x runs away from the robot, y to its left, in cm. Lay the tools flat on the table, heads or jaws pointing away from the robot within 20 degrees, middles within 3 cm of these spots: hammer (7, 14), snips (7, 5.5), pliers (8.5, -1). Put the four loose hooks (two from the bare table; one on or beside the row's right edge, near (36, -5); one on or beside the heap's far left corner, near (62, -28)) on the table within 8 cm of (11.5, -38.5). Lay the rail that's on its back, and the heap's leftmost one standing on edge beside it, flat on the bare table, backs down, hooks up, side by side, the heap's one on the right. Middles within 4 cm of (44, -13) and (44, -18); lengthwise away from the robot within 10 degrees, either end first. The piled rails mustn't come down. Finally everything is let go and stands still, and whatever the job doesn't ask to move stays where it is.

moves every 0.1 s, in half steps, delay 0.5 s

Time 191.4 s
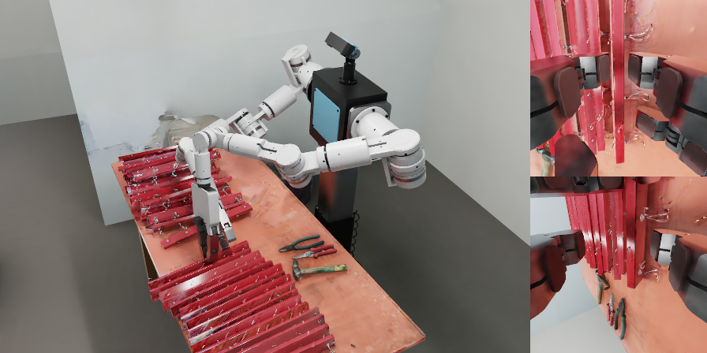C534 R464804584540555426477584550101e475745727 L447810572503595468452530583035e520705577

L500500500500500500505
hold
hold
L500500500500500500505
hold
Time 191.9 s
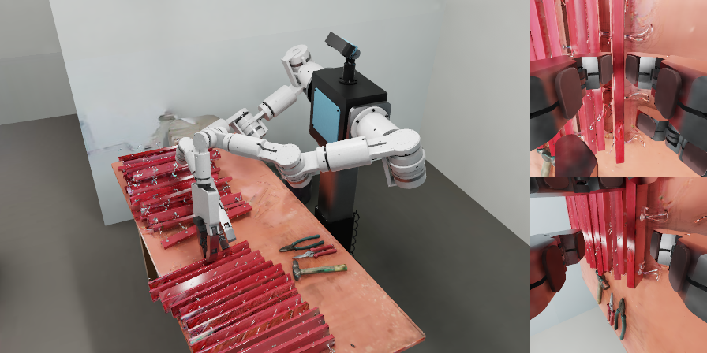C534 R464804584540555426477584550101e475745727 L447810572503595468452530583030e520704577

hold
L500500500500500500506
hold
hold
L500500500500500500507
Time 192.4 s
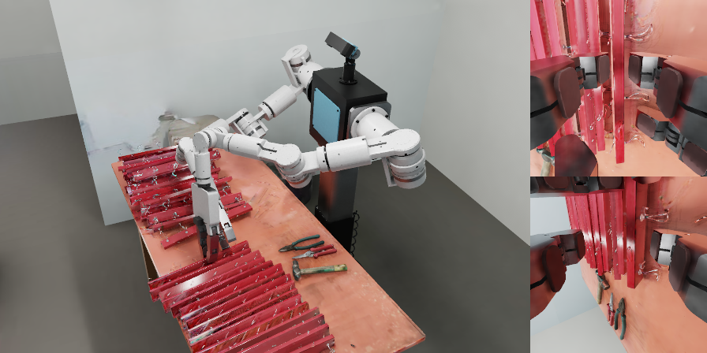C534 R464804584540555426477584550101e475745727 L447810572503595468452530583031e520704577

hold
hold
L500500500500500500507
hold
hold
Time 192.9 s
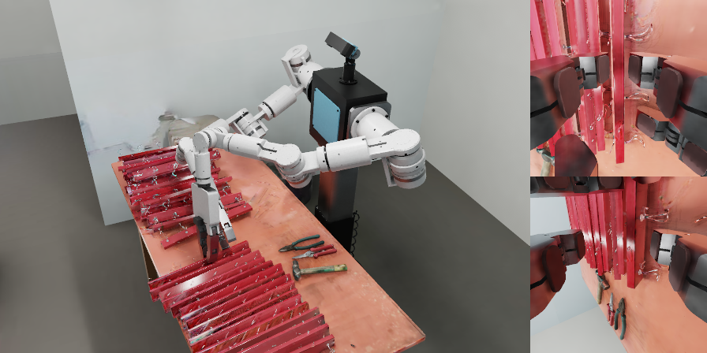C534 R464804584540555426477584550101e475745727 L447810572503595468452530583035e520704577

L500500500500500500507
hold
hold
L500500500500500500508
hold
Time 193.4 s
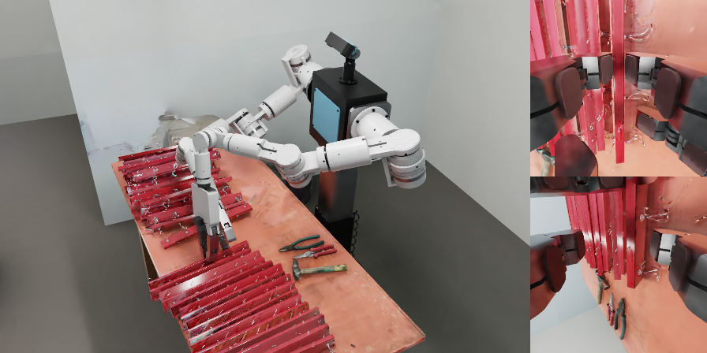C534 R464804584540555426477584550101e475745727 L447810572503595468452530583031e520704577

hold
L500500500500500500508
hold
hold
L500500500500500500508
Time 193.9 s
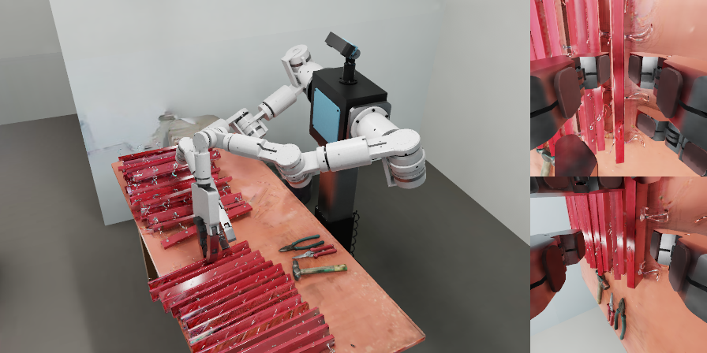C534 R464804584540555426477584550101e475745727 L447810572503595468452530583030e520704577

hold
hold
L500500500500500500508
hold
hold
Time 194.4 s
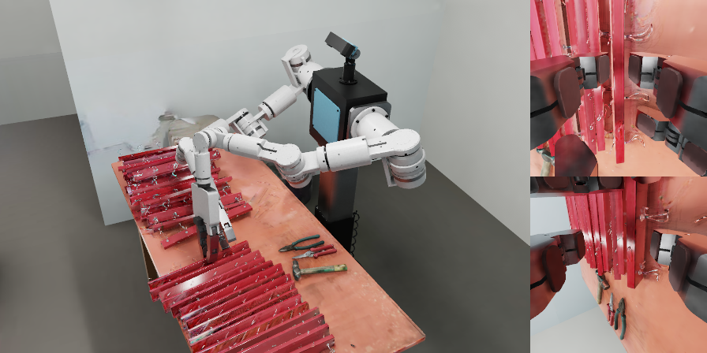C534 R464804584540555426477584550101e475745727 L447810573503595468452530583035e520704577

L500500500500500500508
hold
hold
L500500500500500500508
hold
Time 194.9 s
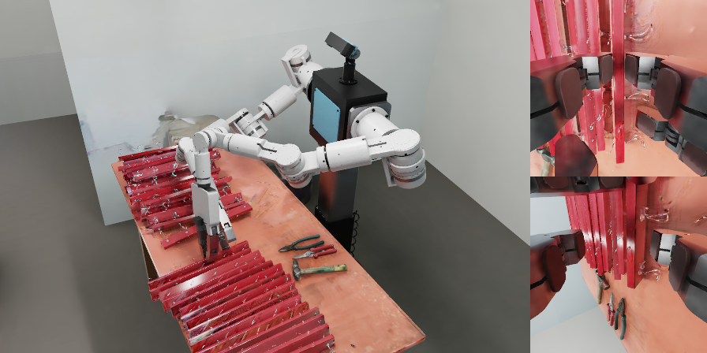C534 R464804584540555426477584550101e475745727 L447810573503595468452530583031e520704577

hold
L500500500500500500508
hold
hold
L500500500500500500508
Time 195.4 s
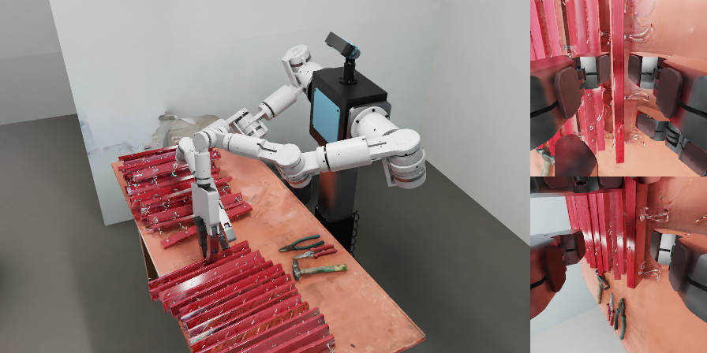C534 R464804584540555426477584550101e475745727 L447810573503595468452530583030e520704577

hold
hold
L500500500500500500509
hold
hold
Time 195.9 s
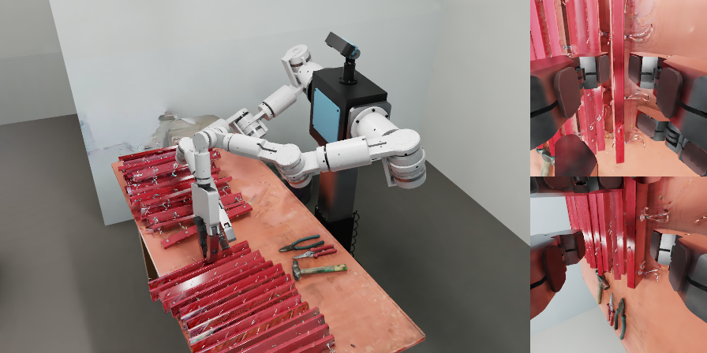C534 R464804584540555426477584550101e475745727 L447810573503595468452529583034e520704577

L500500500500500500509
hold
hold
L500500500500500500508
hold
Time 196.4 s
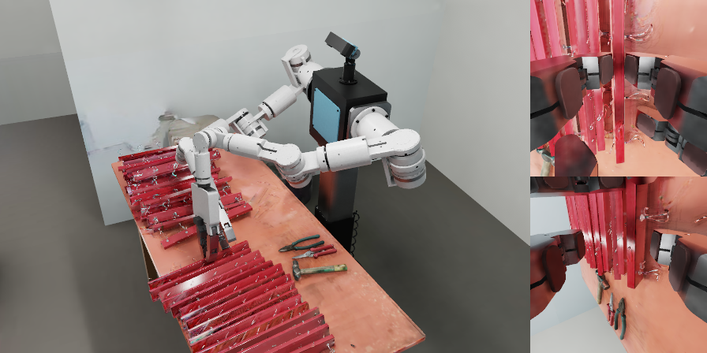C534 R464804584540555426477584550101e475745727 L447810573503595468452529583030e520704577

hold
L500500500500500500507
hold
hold
L500500500500500500506
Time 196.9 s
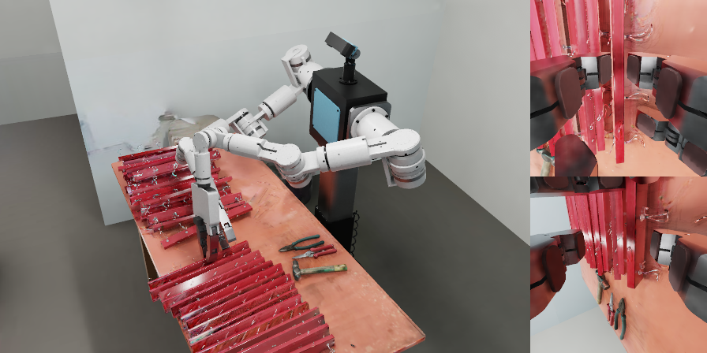C534 R464804584540555426477584550101e475745727 L447810573503595468452529583029e520704577

hold
hold
L501500498500500500507
hold
hold
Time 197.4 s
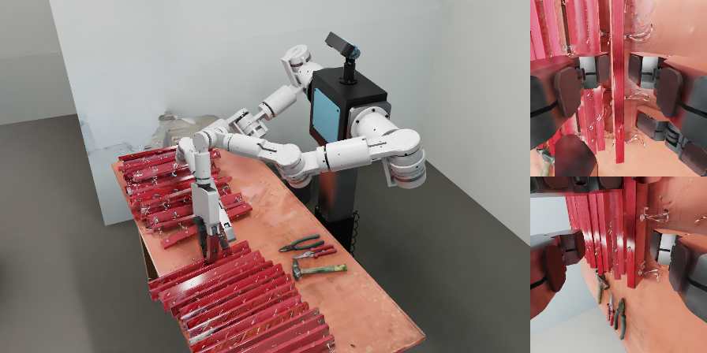C534 R464804584540555426477584550101e475745727 L447810573503595468452529583032e520704577

hold
hold
L500500500500500500505
hold
hold
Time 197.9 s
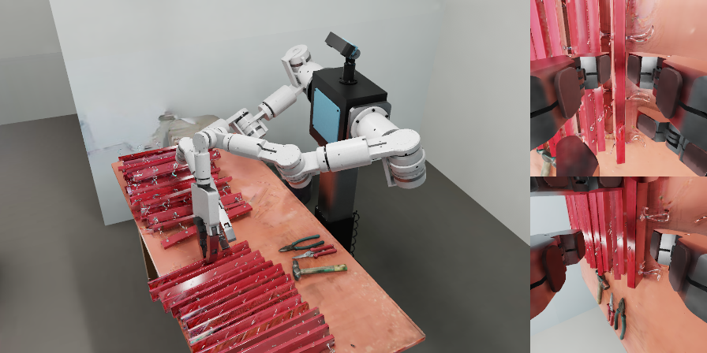C534 R464804584540555426477584550101e475745727 L447810572503595468452529583034e520705577

L500500500500500500506
hold
hold
L500500500500500500506
hold
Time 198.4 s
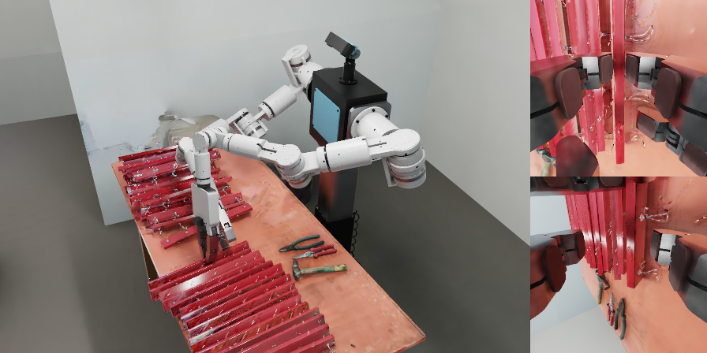C534 R464804584540555426477584550101e475745727 L447810572503595468452529583030e520705577

hold
L500500500500500500507
hold
hold
L500500500500500500508
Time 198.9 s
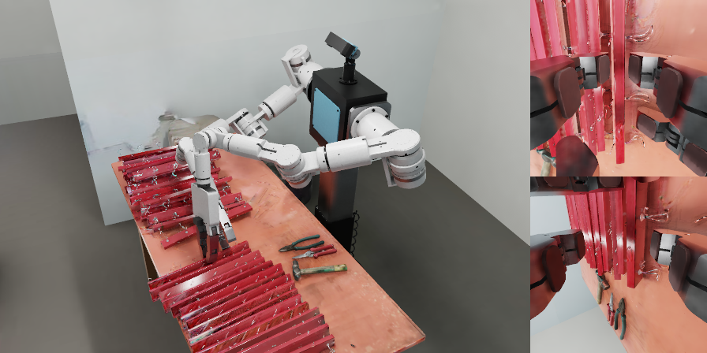C534 R464804584540555426477584550101e475745727 L447810572503595468452529583030e520705577

hold
hold
L500500500500500500508
hold
hold
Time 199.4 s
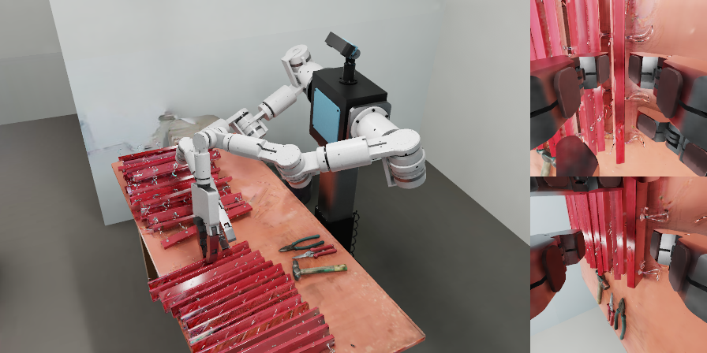C534 R464804584540555426477584550101e475745727 L447810572503595468452529583035e520705577

L499500502500500500509
hold
hold
L500500500500500500509
hold
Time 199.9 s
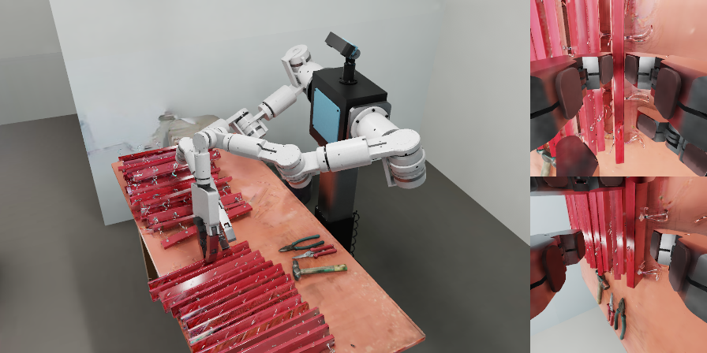C534 R464804584540555426477584550101e475745727 L447810572503595468452529583030e520705577

hold
L500500500500500500508
hold
hold
L500500500500500500508
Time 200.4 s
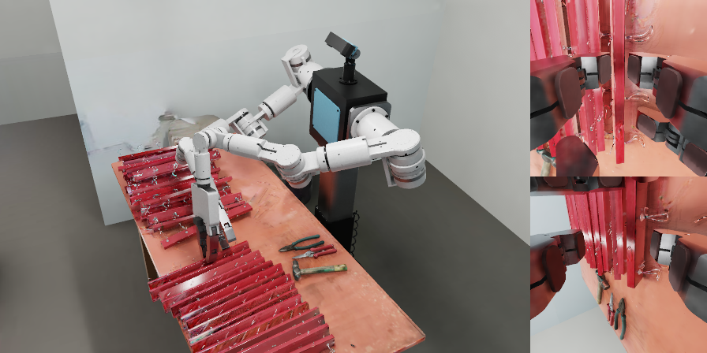C534 R464804584540555426477584550101e475745727 L447810572503595468452529583029e520705577

hold
hold
L500500500500500500509
hold
hold
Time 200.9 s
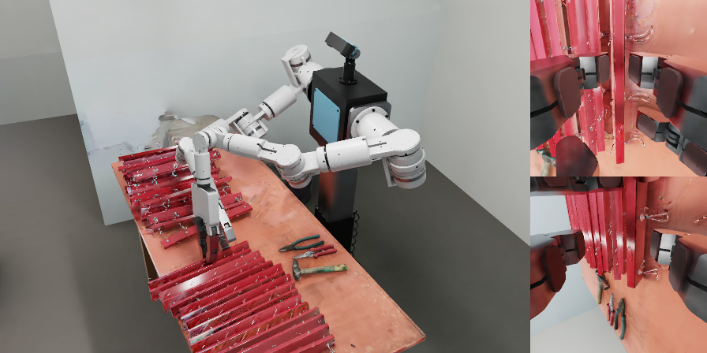C534 R464804584540555426477584550101e475745727 L447810572503595468452529583033e520705577

L500502500501500498508
hold
hold
L500500500500498500509
hold
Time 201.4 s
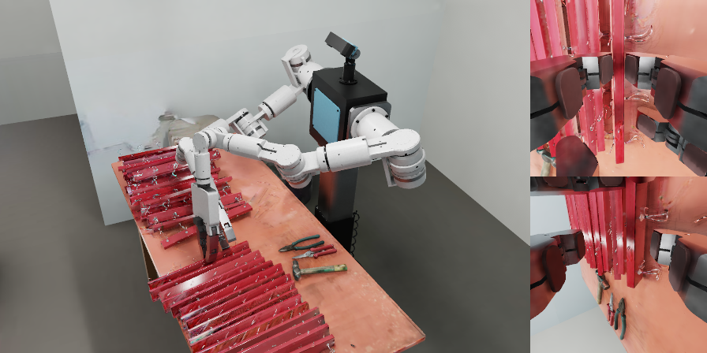C534 R464804584540555426477584550101e475745727 L447810572503595468452529583031e520705577

hold
L500500500500500500509
hold
hold
L500500500500500500509
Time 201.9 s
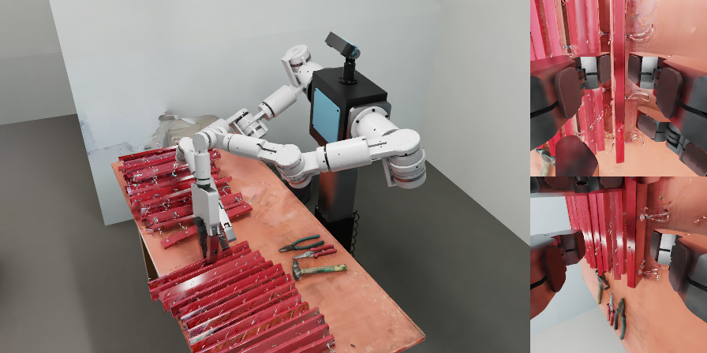C534 R464804584540555426477584550101e475745727 L447810572503595468452529583029e520704577

hold
hold
L500500500500500500509
hold
hold
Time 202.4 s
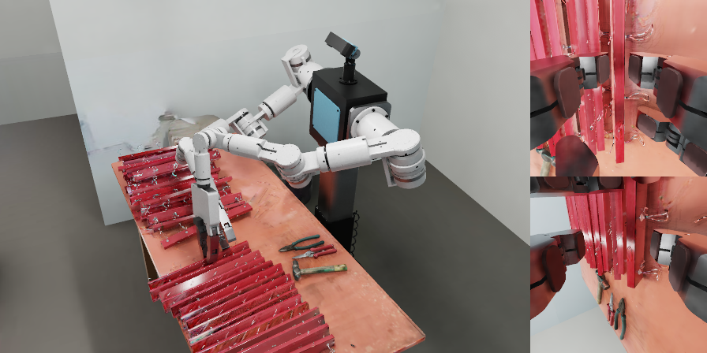C534 R464804584540555426477584550101e475745727 L447810572503595468452529583034e520704577

L500500500500500500509
hold
hold
L500500500500500500509
hold
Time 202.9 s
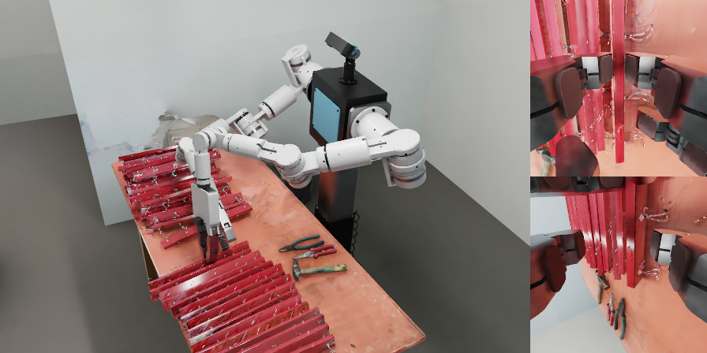C534 R464804584540555426477584550101e475745727 L447810572503595468452529583030e520704577

hold
L500500500500500500508
hold
hold
L500500500500500500509
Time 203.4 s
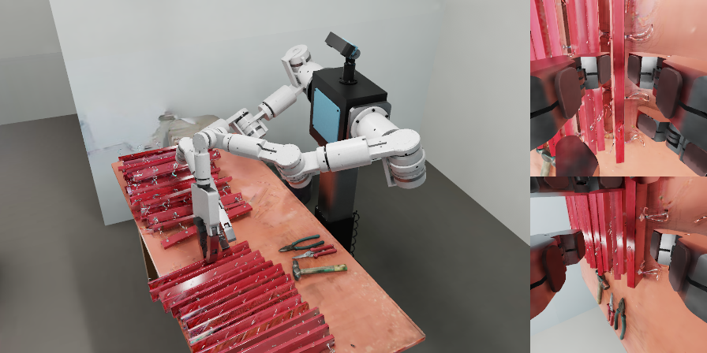C534 R464804584540555426477584550101e475745727 L447810572503595468452529583029e520704577

hold
hold
L500500500500500500506
hold
hold
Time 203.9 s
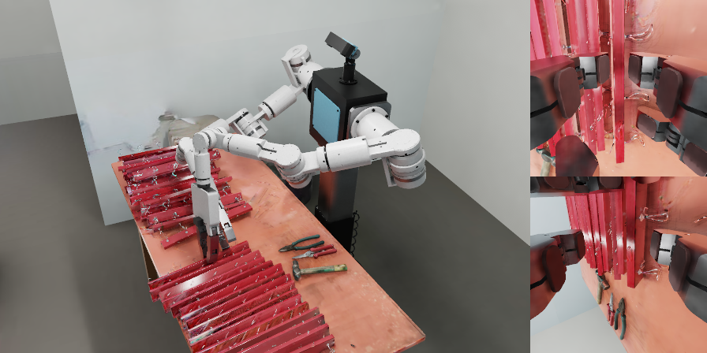C534 R464804584540555426477584550101e475745727 L447810572503595468452529583033e520704577

L500500500500500500506
hold
hold
L500500500500500500506
hold
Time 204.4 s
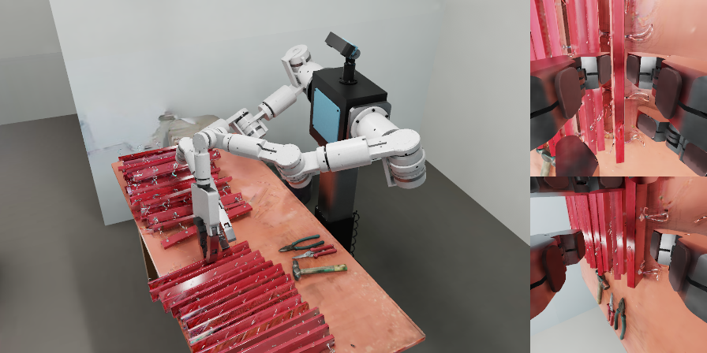C534 R464804584540555426477584550101e475745727 L447810572503595468452529583033e520704577

hold
L500500500500500500506
hold
hold
L500500500500500500505
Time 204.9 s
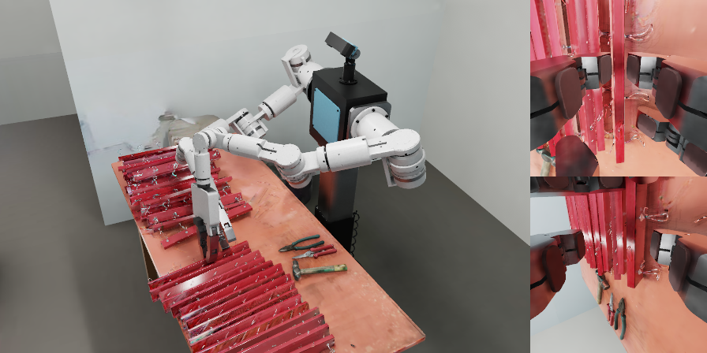C534 R464804584540555426477584550101e475745727 L447810572503595468452529583030e520704577

hold
hold
L500500500500500500506
hold
hold
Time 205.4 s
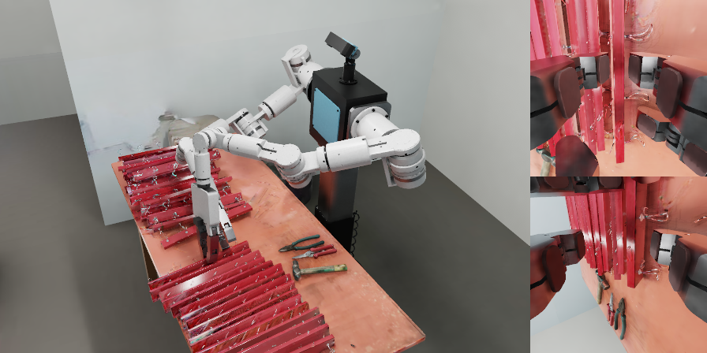C534 R464804584540555426477584550101e475745727 L447810572503595468452529583032e520704577

L500498500500500500506
hold
hold
L498500499500500500505
hold
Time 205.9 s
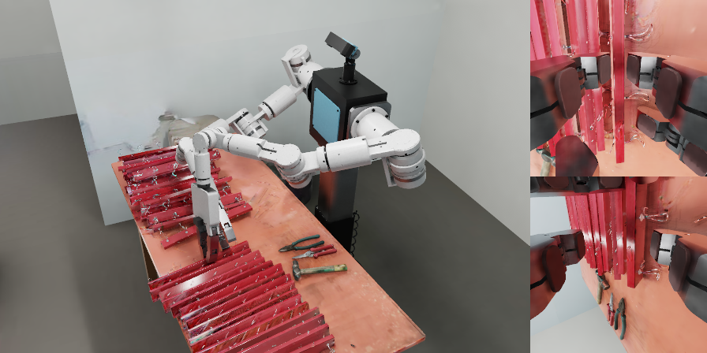C534 R464804584540555426477584550101e475745727 L447810572503595468452529583033e520704577

hold
hold
hold
hold
hold
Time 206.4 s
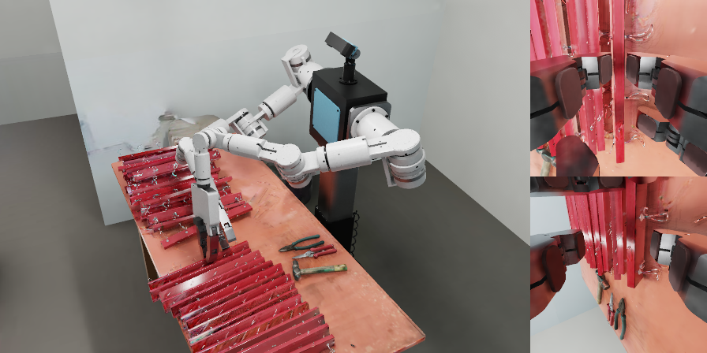C534 R464804584540555426477584550101e475745727 L447810572503595468452529583030e520704577

hold
L500500500500500500506
hold
hold
L500500500500500500507
